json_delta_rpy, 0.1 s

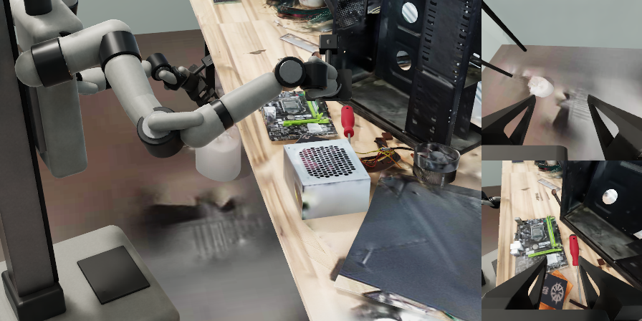R 569 -380 137, 49 61 -62, 81 -59 7, 53. L 595 270 -206, 76 12 -64, -3 -97 -22, 89. Base. Camera -401 -1678 1067, 40 71 -57, 87 -49 0

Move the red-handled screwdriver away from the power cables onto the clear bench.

{"right": {"grip": 0.60}, "base": {"forward": 2.5, "left": -0.6, "turn_left": 0.1}}
